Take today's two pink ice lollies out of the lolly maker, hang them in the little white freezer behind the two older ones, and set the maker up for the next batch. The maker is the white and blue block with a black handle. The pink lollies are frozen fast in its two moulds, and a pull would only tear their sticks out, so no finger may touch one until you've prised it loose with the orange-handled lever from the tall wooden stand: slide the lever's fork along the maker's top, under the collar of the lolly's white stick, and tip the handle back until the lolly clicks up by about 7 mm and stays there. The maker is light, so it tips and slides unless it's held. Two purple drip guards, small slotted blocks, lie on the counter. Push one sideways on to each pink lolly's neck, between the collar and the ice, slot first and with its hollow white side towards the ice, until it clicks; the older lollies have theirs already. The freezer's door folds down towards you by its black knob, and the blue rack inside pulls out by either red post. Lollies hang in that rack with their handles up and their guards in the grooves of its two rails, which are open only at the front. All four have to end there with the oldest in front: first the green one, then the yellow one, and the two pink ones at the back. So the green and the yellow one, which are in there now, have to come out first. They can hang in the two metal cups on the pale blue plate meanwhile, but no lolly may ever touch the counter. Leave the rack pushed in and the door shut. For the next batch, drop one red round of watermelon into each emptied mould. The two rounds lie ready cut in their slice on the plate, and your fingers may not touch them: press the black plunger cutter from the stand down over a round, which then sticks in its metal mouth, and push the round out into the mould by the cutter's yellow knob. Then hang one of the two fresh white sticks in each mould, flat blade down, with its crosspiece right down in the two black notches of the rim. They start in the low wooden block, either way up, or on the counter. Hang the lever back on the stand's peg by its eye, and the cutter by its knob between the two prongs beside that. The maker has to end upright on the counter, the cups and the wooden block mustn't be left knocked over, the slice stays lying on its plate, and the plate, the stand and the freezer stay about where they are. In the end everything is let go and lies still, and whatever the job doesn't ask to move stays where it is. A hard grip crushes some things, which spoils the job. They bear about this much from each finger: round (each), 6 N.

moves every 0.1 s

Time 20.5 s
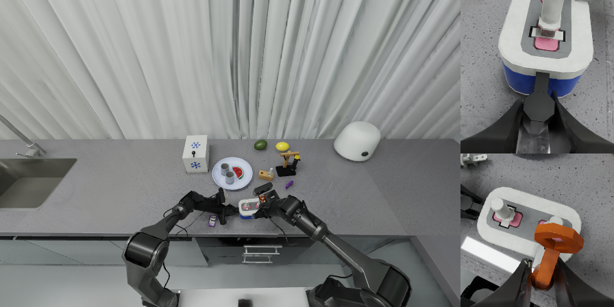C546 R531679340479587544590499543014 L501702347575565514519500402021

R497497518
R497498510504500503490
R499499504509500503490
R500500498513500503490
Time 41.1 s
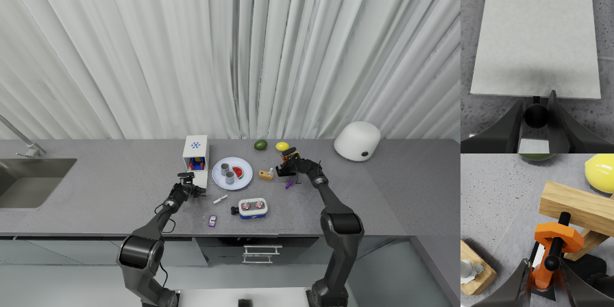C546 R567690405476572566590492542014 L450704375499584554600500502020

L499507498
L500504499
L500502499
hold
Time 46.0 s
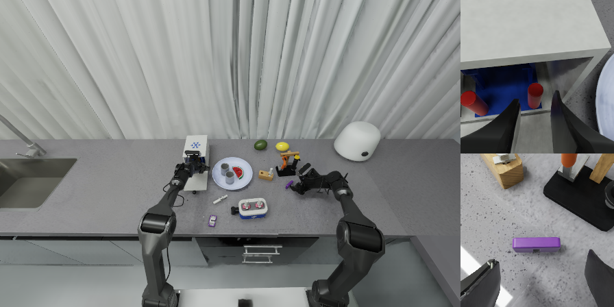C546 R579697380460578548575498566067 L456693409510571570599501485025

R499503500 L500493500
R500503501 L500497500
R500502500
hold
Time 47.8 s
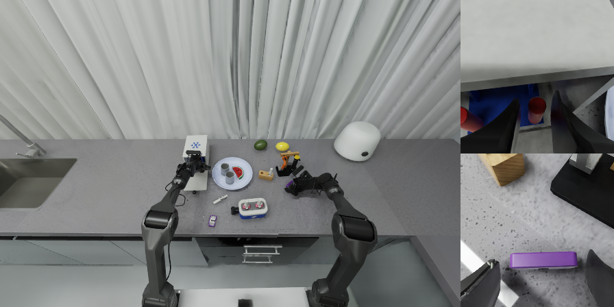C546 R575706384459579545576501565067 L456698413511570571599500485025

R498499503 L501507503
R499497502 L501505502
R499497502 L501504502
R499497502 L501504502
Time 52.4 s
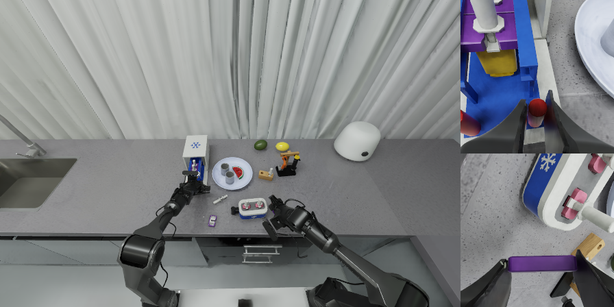C546 R544681338492582556443450565049 L457699384510568573599500486014

R486504499511479481490 L499505498
R485504500511479481490 L499505498
R485504500512479480490 L499505498
R483503501513479480490 L499505498
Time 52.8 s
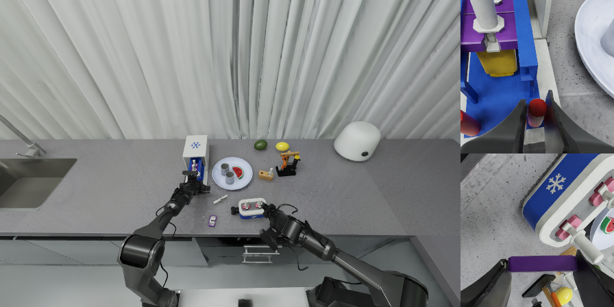C546 R538681334491578562425454548049 L457699384510568573599500486014

R483503502513479480490 L499505498
R482504503513479479490 L499505498
R481506505513480478490 L499505498
R479508507514480477490 L499504498
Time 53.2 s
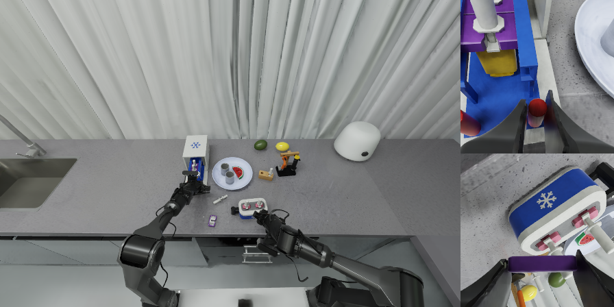C546 R532681332488573568412461527049 L457699384510568573599500486014

R477511511514480476490 L499505498
R476512515514481475490 L499505498
R476512518514483476490 L499505498
R477511519513485478490 L499505498
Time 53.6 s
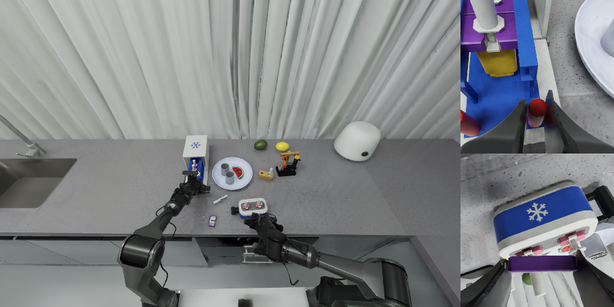C546 R526685334491568572403477509049 L457699384510568573599500486014

R479507519512487482490 L499505498
R482504517511488484490 L499505498
R485502515510489486490 L499505498
R486501513510490487490 L499505498
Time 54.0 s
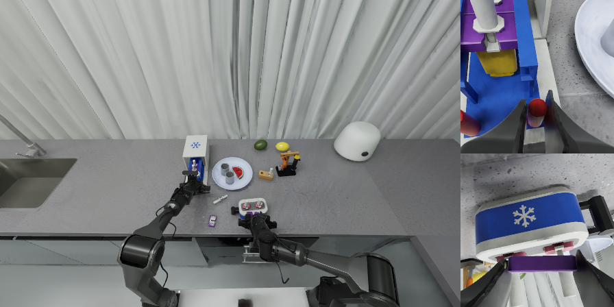C546 R521687336491565575401485501049 L457699384510568573599500486014

R487501512510491487490 L499505498
R487501512510491487490 L499505498
R488501512509492487490 L499505498
R490500511509493489490 L499505498
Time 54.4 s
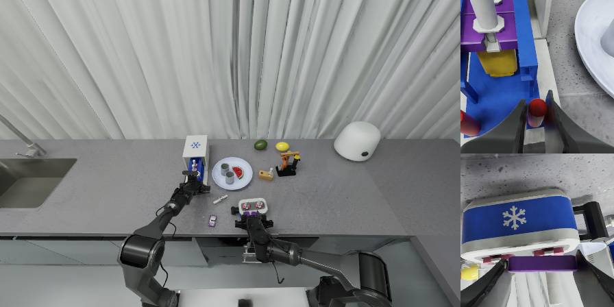C546 R518688337491564577401491496049 L457699384510568573599500486014

R493499510508494490490 L499505498
R495498509508494491490 L499505498
R496498509507495492490 L499505498
R497497509507495492490 L499505498
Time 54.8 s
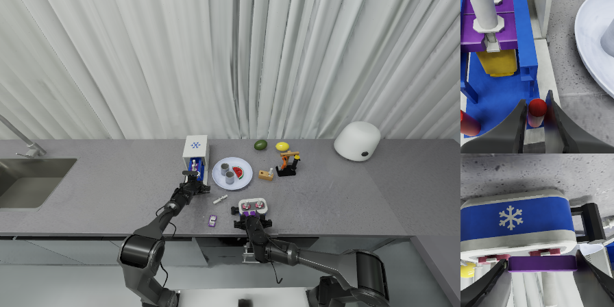C546 R517688337491563577400492495049 L457699384510568573599500486014

R497498508507495492490 L499505498
R497498508507495492490 L499504498
R498497507506496493490 L499505498
R499497506505497495490 L499505498
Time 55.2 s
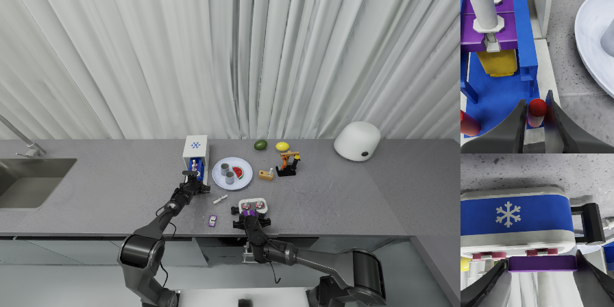C546 R516688339491561579400497491049 L457699384510568573599500486014

R500497504503499497490 L499505498
R501498502 L499505498
R501499501 L499505498
R502499500 L499505498
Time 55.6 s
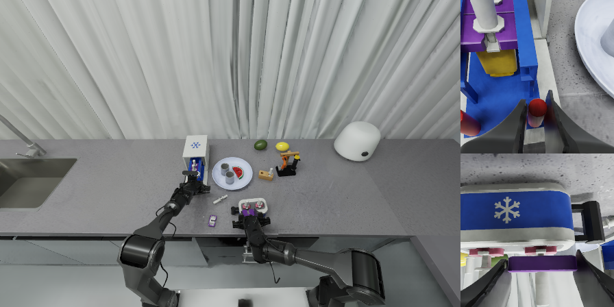C546 R516688339491559580401499490049 L457699384510568573599500486014

R502499500 L499504498
L499505498
L499505498
L499505498
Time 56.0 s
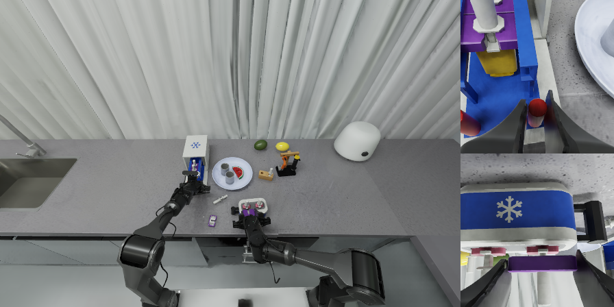C546 R516688339492559580400499490049 L457699384510568573599500486014

L499505498
L500503499498500500515
L500501500497500500515
L500501500498500501511
L502490507503501499500
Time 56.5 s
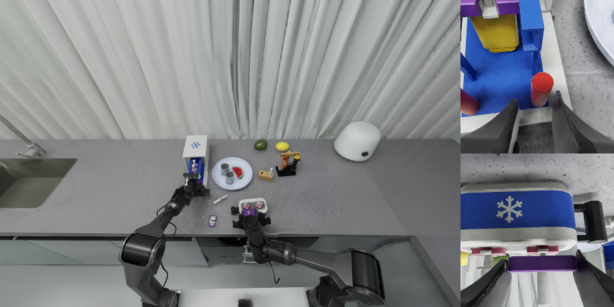C546 R516688339492559580400499490049 L456704381509574566599501486027

L503483511507501499500
L503483511507501499500
L502477504507500498500
L501470497507500498500
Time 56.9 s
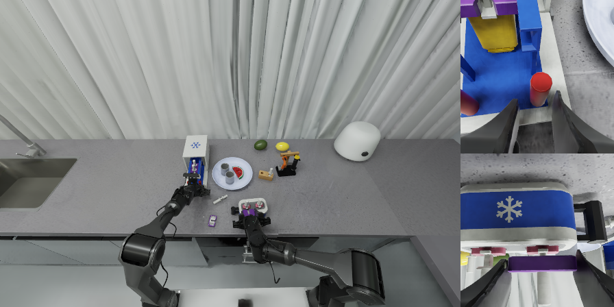C546 R516688339492559580400499490049 L456703380509574566599501486027

L497455497508502499500
L495442499509503499500
L493438509510506500500
L491436518511507500500
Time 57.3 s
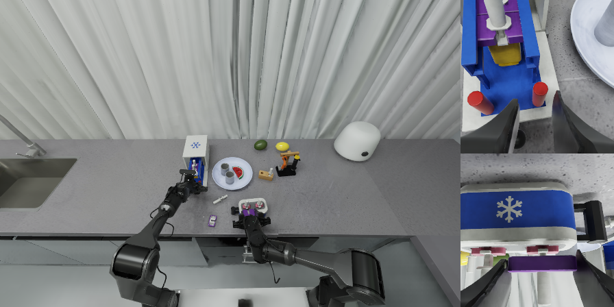C546 R516688339492559580400499490049 L455691379512572568598502482027

L489447524509510500500
L489457525506513500500
L491470524505514499500
L494480521504513499500
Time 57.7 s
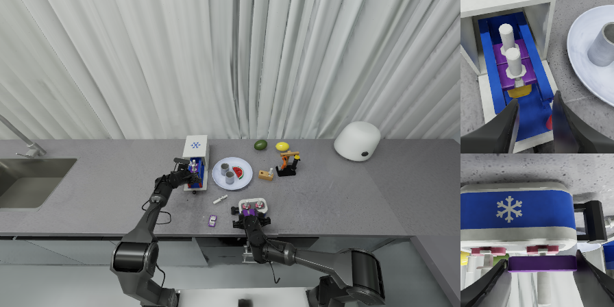C546 R516688339492559580400499490049 L451682385521571567595502468027

L497484518505512498500
L499483514505508498500
L499482513506507497500
L500481512506507496500
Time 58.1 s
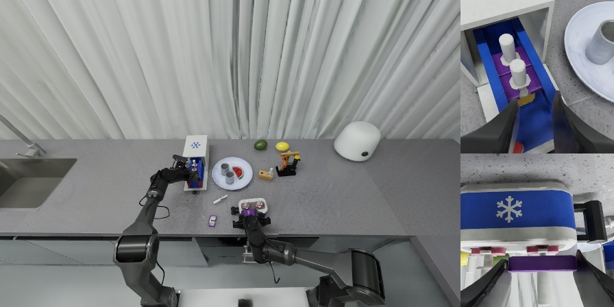C546 R516688339492559580400499490049 L449682388528571565591502459027

L499481513507508496500
L499481513507508496500
L501482510506506496500
L502482507506503496500
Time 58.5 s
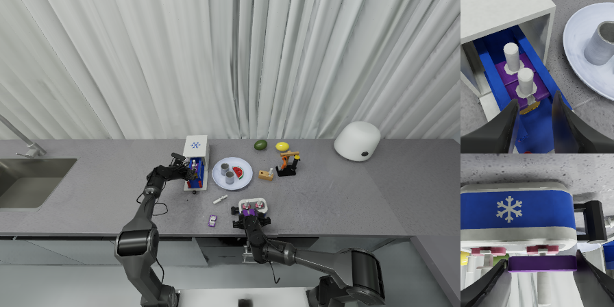C546 R516688339492559580400499490049 L448682391533570564588502452027

L504482505505501496500
L504481505505500496500
L504482504505500496500
L504482504505500496500
